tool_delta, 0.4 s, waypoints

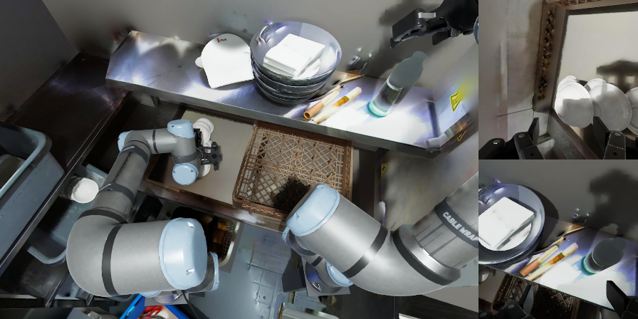R 370 317 478, -1 86 51, 100 -3 7, 87. L -166 848 593, 0 58 82, 0 82 -58, 69. Camera 1063, 0 86 51, 100 0 0

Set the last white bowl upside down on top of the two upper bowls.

done
